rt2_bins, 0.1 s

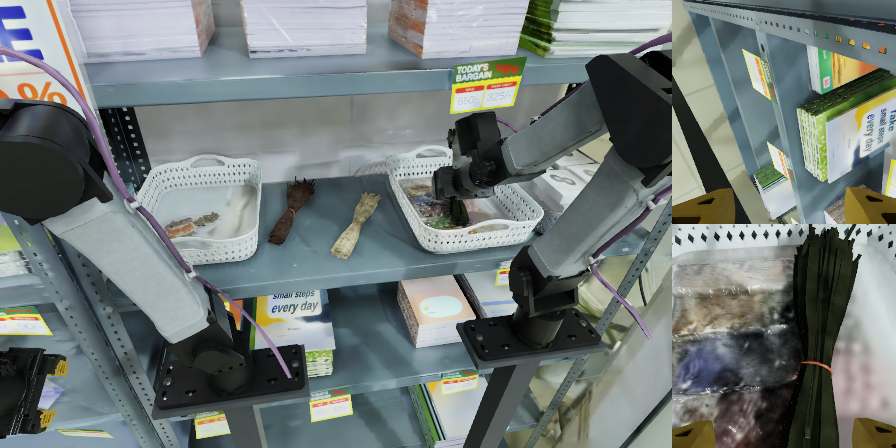R 336 -233 87, 78 -15 -61, -14 -99 7, 51. L 22 482 5, 49 -11 -86, 85 -17 50, 39. Camera -348 139 521, 80 -13 -59, -16 -99 0

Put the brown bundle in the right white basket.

0 130 134 130 128 125 128 68 128 128 128 128 128 128 145
